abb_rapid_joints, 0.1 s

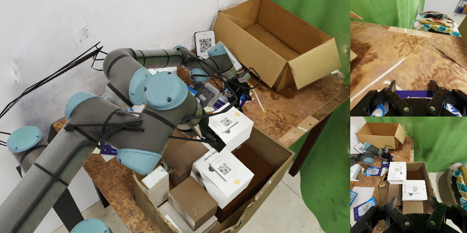R joints -71 -55 -111 -77 83 -164, 379 -269 431, 47 2 -88, 2 -100 -1, 88. L joints -88 -154 -52 -53 54 -109, 883 -47 4, 17 -58 -80, -96 -29 0, 88. Camera -18 -615 1126, 41 50 -76, 77 -63 0
T_ROB_R: MoveAbsJ [-71.4,-54.5,-111.0,-77.4,82.8,-164.3], vmax, fine, tool0;
T_ROB_R: g_MoveTo 87.5;
T_ROB_L: MoveAbsJ [-88.3,-153.8,-51.9,-53.0,54.2,-108.8], vmax, fine, tool0;
T_ROB_L: g_MoveTo 87.6;

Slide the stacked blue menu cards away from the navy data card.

T_ROB_R: g_MoveTo 87.6;
T_ROB_L: MoveAbsJ [-87.7,-151.6,-57.8,-43.0,57.5,-120.2], vmax, fine, tool0;
T_ROB_L: g_MoveTo 87.2;
